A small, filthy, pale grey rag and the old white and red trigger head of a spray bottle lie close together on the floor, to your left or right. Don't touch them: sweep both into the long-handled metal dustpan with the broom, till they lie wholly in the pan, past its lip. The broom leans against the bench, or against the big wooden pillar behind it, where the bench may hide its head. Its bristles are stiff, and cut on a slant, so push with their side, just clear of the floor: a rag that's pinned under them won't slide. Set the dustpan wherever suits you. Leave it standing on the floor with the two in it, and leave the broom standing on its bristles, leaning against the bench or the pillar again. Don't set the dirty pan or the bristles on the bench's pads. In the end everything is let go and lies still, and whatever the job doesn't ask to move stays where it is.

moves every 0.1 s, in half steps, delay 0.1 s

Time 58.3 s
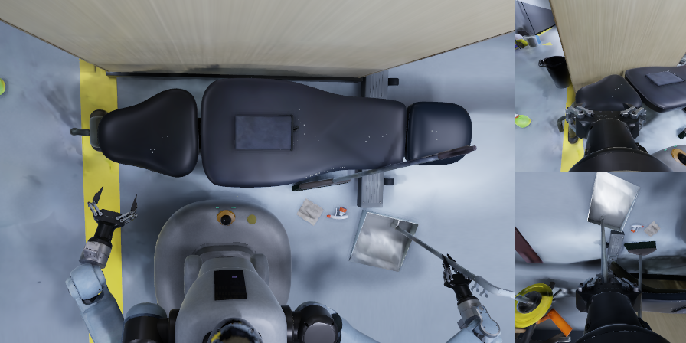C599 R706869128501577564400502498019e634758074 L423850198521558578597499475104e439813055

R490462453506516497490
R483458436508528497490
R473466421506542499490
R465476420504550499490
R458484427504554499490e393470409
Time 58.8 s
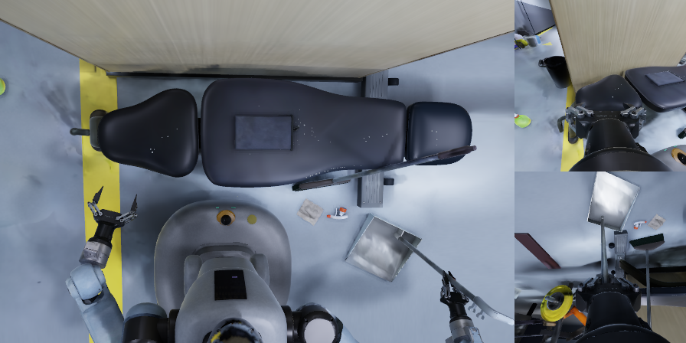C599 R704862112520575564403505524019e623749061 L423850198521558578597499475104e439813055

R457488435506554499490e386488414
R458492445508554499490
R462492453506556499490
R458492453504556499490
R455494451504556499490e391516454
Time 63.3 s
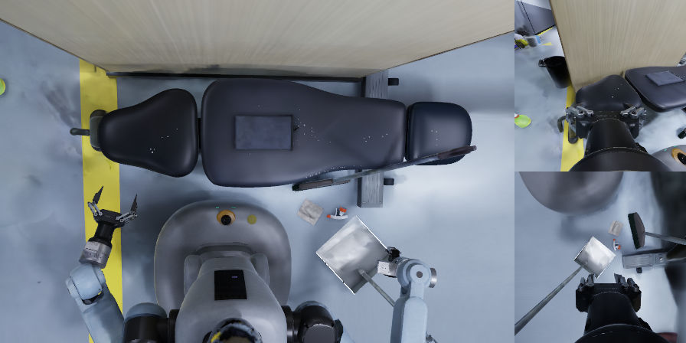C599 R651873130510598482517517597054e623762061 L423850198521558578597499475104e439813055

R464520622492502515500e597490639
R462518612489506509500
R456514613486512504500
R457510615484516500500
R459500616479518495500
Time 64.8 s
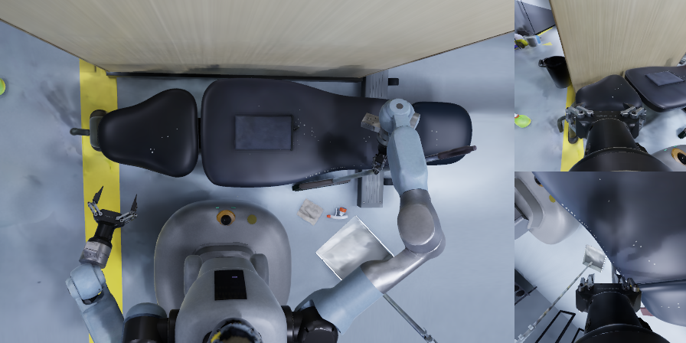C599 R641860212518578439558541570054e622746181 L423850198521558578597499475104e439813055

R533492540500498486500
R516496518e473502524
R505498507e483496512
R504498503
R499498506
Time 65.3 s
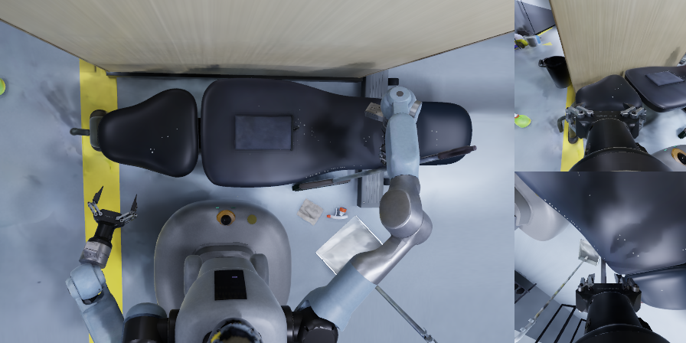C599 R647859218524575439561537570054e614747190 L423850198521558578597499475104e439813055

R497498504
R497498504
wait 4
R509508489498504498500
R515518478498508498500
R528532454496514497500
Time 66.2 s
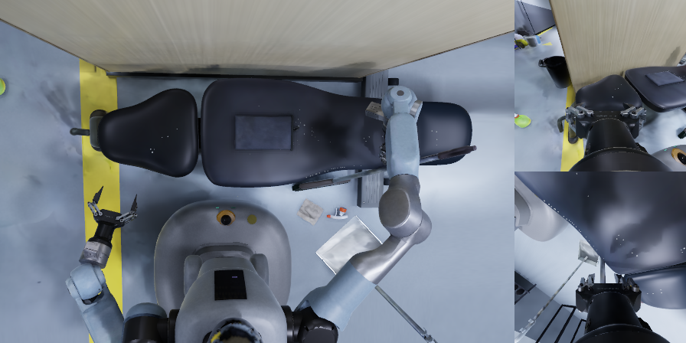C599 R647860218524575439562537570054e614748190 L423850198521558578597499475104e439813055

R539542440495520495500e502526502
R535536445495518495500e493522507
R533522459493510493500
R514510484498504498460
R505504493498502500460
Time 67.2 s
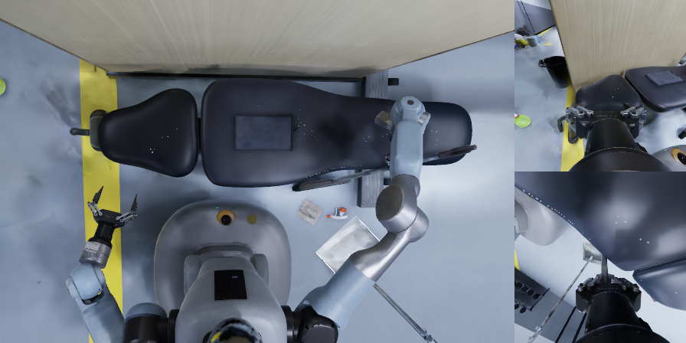C599 R654867207518572433571537560019e614751190 L423850198521558578597499475104e439813055

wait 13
R495486495
R491470491502498500490
R462460487506486501490
R435458484508476503490e486388484
R394470480507462505490e466386490
R382480475504452503490
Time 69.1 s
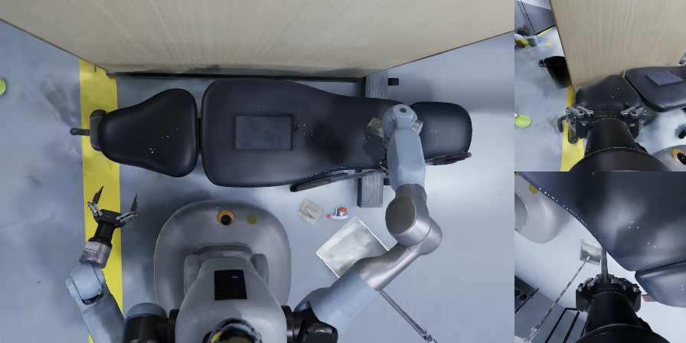C599 R646861206526577441563533570019e614737186 L423850198521558578597499475104e439813055

R385490473505454505490
R395492471505458507490
R429498481503468504490e457454508
R450504486501480504490e446468521
R483500492500490500490
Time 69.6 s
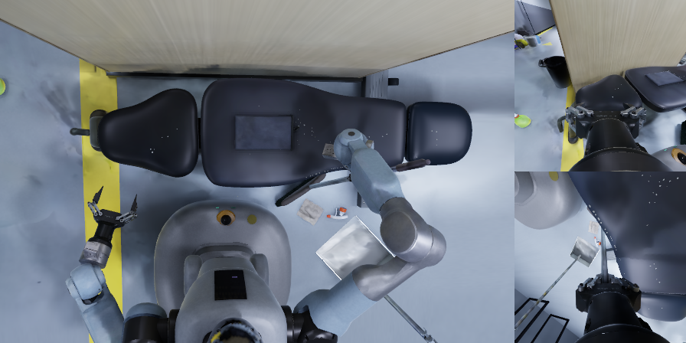C599 R622860202540581457534530589019e608721184 L423850198521558578597499475104e439813055

R499496496
R502496500
R502496500
R502496500
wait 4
R503504490
R506510481
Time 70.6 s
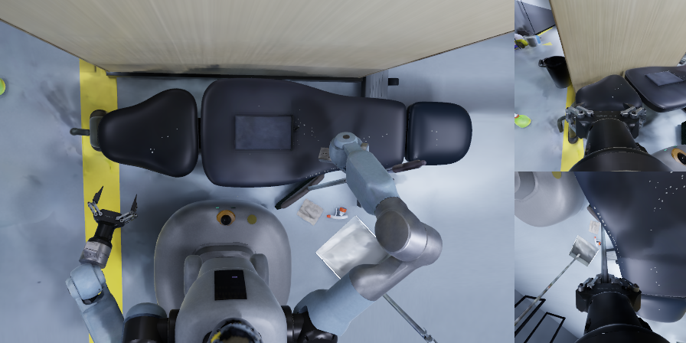C599 R621860201541581458532530590019e605719186 L423850198521558578597499475104e439813055

R513518460e488494504
R519520443e488490504
R529510430
R535504425
R536502423e510480481
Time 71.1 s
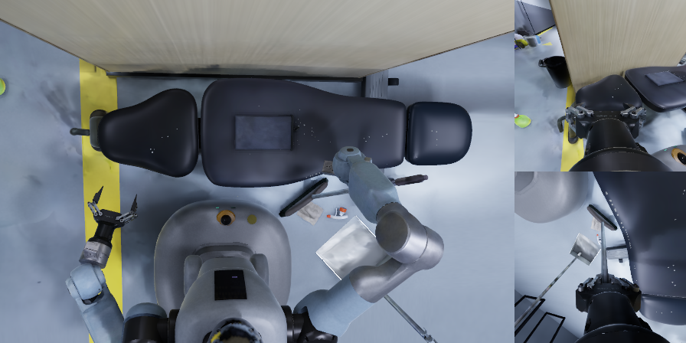C599 R626863189542581459532530590019e605717184 L423850198521558578597499475104e439813055

R536500423e498478486
R543496426
R545498428498502498490
R545502428498504500490e504490487
R547502429498504502490e499490492
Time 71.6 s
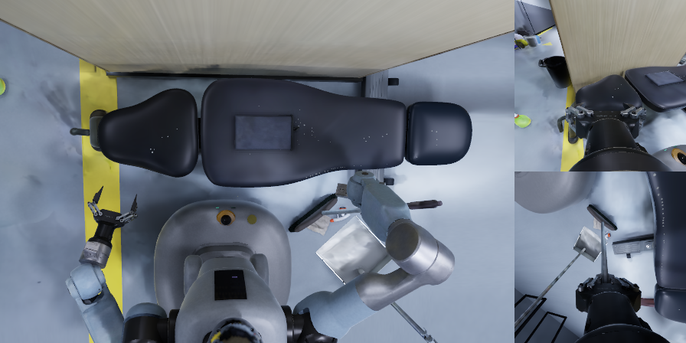C599 R637863171542581458532530590019e608713178 L423850198521558578597499475104e439813055

R551498431500504500490
R554498432500504498490
R549500431500506500490e512498486
R549502431e511500491
R551500431498506500490
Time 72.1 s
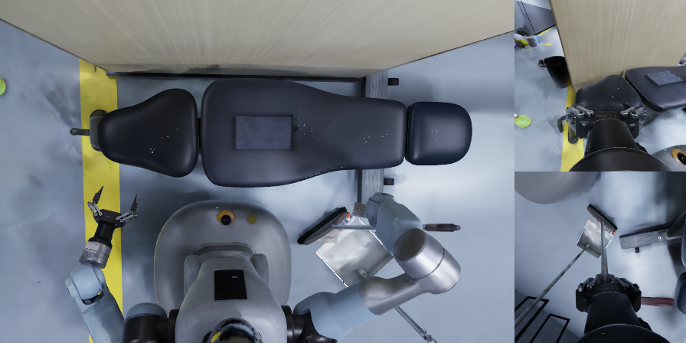C599 R650863155540581457535530589019e611711175 L423850198521558578597499475104e439813055

R551500429498506500490
R554500434500510500490
R559498440500512498490
R561498442500514498490
R563496441500514498490
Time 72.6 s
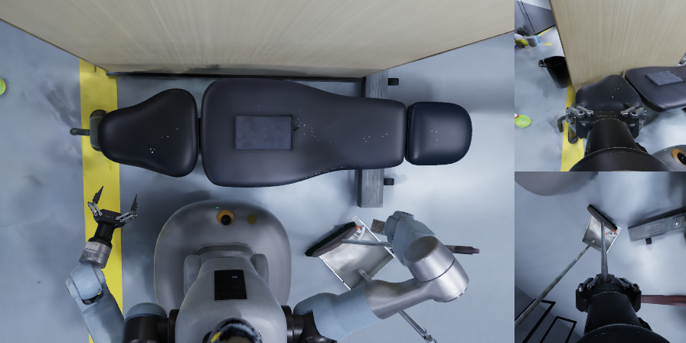C599 R663863139536581453541531586019e616712170 L423850198521558578597499475104e439813055

R563494441502512498490
R561490440502510498490e528504466
R555488444500508500490e524502469
R552488447500506500490
R539490463
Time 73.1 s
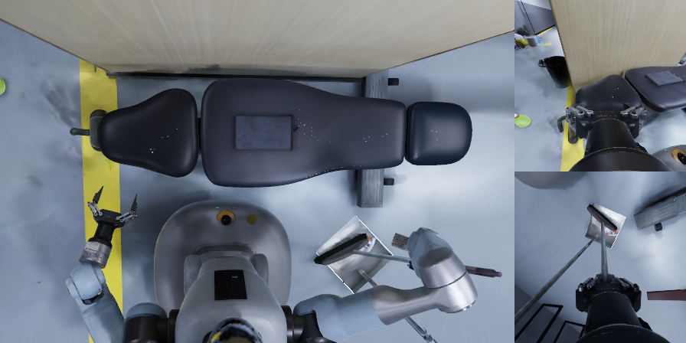C599 R676861124532581451549531582019e622713163 L423850198521558578597499475104e439813055

R529492472
R513492488
R506488497
R501486504
R499484504
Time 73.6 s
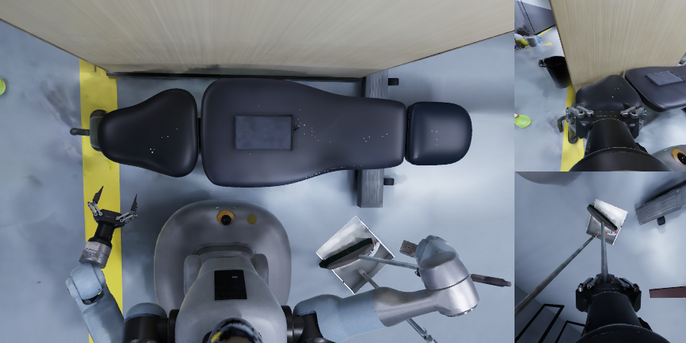C599 R681859120532581451549530582019e623713162 L423850198521558578597499475104e439813055

R494484503
R493482505
R491482507
R491482509
R482478516500498500490
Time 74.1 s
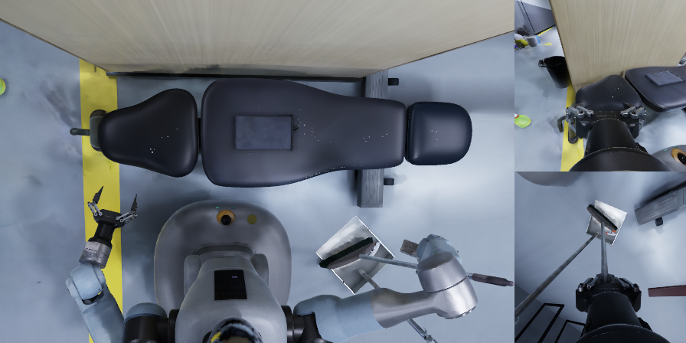C599 R679854122532581451549530582019e619709163 L423850198521558578597499475104e439813055

R475472525500496500490
R463470537500494500490
R455470544500492500490
R463480537500494500490
R473490526498496500490e483484496
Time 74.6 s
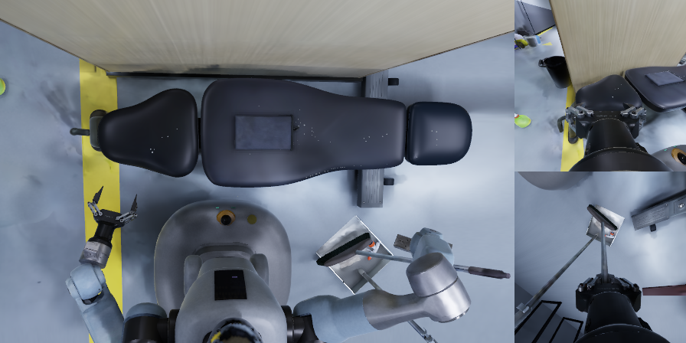C599 R672847130535581452546530584019e611702164 L423850198521558578597499475104e439813055

R487496512e497492492
R495498505
hold
hold
hold
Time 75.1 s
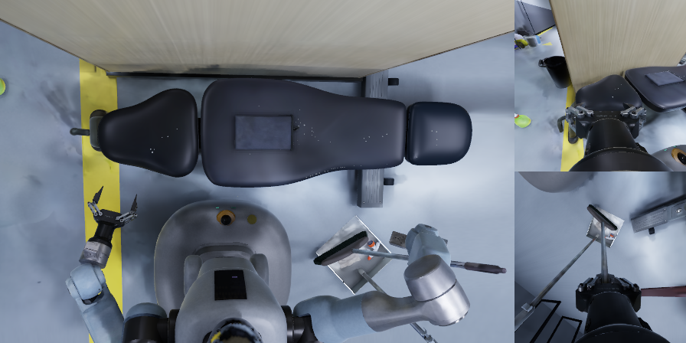C599 R669846133535581452544531584019e609700164 L423850198521558578597499475104e439813055

hold
R498502514500504498490
R491504527500506498490
R481512559498512498490
R478514576496518497490
R471520603496520499490
R465522618494524499490
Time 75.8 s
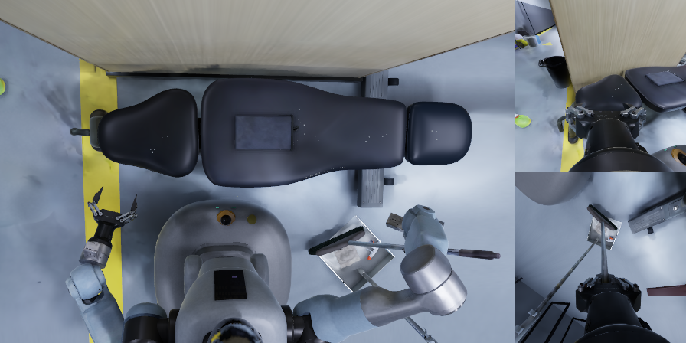C599 R664848144530578445555533577019e609704169 L423850198521558578597499475104e439813055

R462524628494524501490e506558550
R463522630496524499490e503562550
R473528633498518498490
R483532633500510498490
R498530635
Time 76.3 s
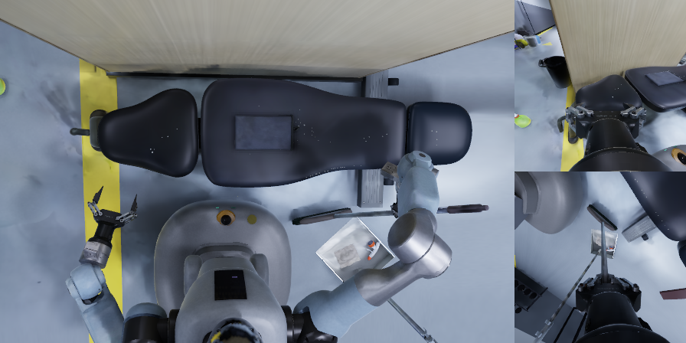C599 R654854174518574436569537562019e608719183 L423850198521558578597499475104e439813055

R500528635500502498490
R501532619
R504538606500500498490
R507536572
R510536549
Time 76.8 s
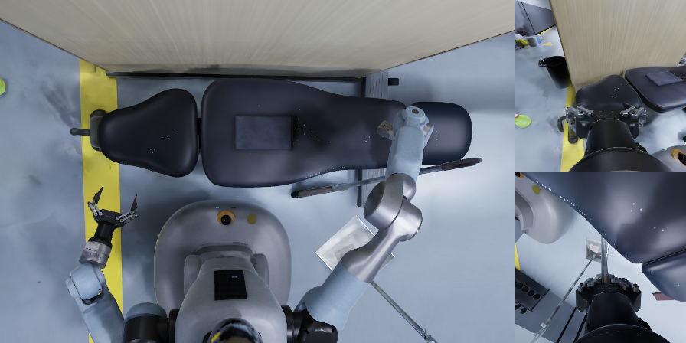C599 R653861201518573434571537560019e602740196 L423850198521558578597499475104e439813055

R509530525500500500490
R506526515
R501514508
R501504504
Re495506505
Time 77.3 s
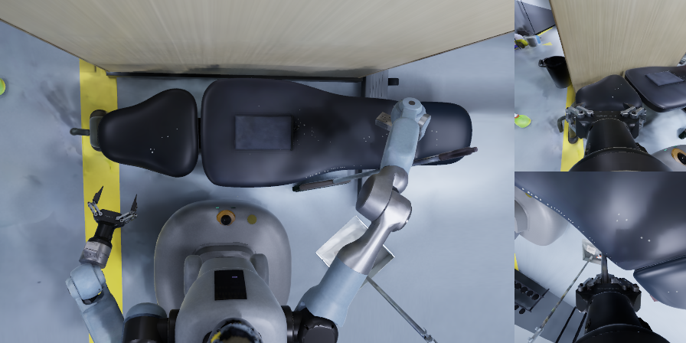C599 R655867206518573434571537560019e601750198 L423850198521558578597499475104e439813055

Re495506505
hold
hold
hold
hold
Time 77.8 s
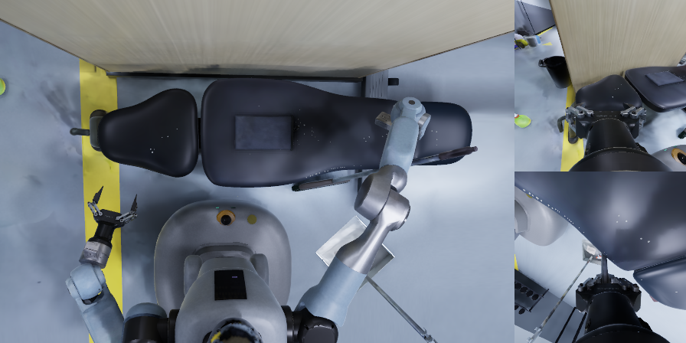C599 R654867207518573434571537560019e601750199 L423850198521558578597499475104e439813055

hold
R500500500498500500532
R500500500498500500532
R500500502500500500527
R498500502500500500509
hold
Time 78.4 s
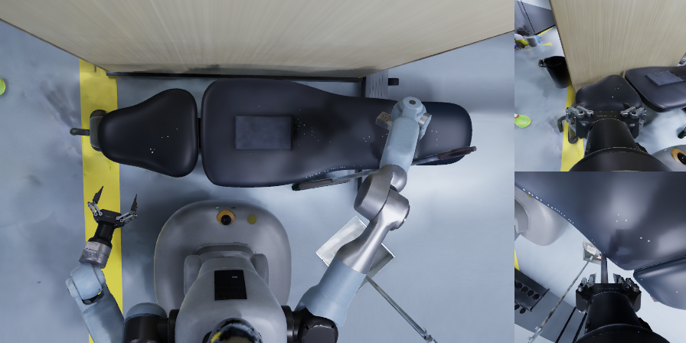C599 R655867207518573433571537560049e600751199 L423850198521558578597499475104e439813055

hold
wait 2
R493492509500496500500
R486482518502494502500
R477462537504488503500
R470448550504482503500
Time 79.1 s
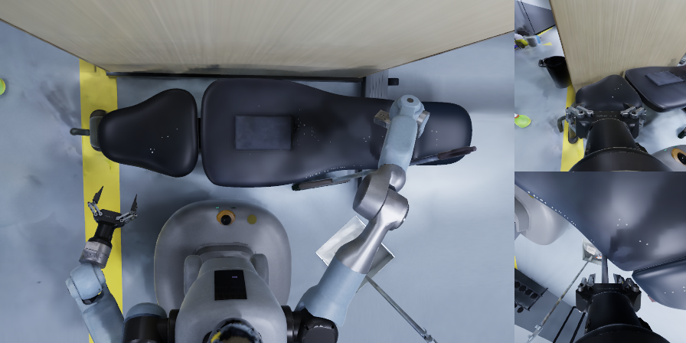C599 R653864209519573435569537562049e599748199 L423850198521558578597499475104e439813055

R463442557507480505500
R465444555507482505500
R475458540504486503500
R480470529502490502500
R489486511
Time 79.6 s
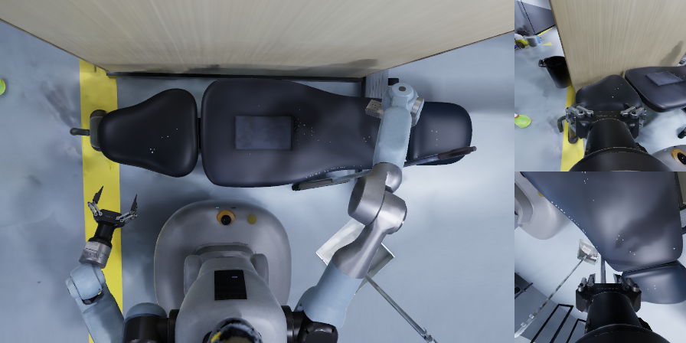C599 R645852222526577441558536573049e592737200 L423850198521558578597499475104e439813055

R496496503
hold
hold
hold
hold
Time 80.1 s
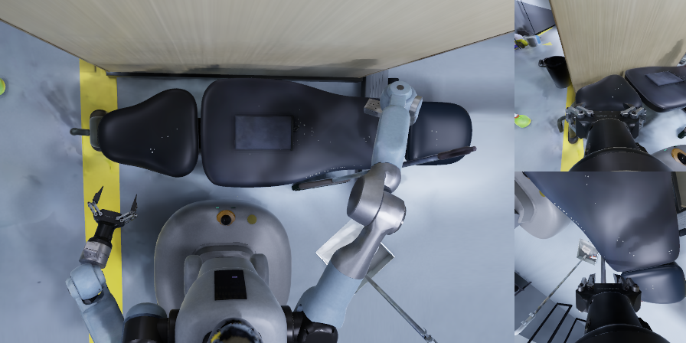C599 R644851223527577442557536574049e591736200 L423850198521558578597499475104e439813055

hold
hold
hold
hold
hold
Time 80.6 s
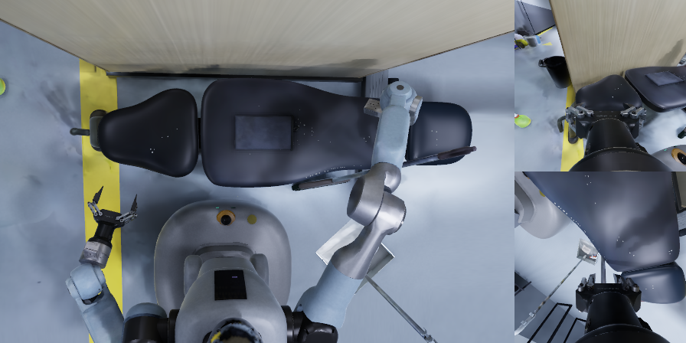C599 R644851223527577442557536574049e591736200 L423850198521558578597499475104e439813055

hold
hold
hold
hold
hold
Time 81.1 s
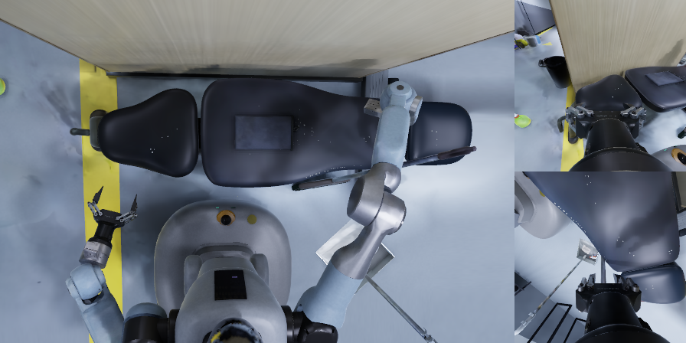C599 R644851223527577442557536574049e591736200 L423850198521558578597499475104e439813055

done
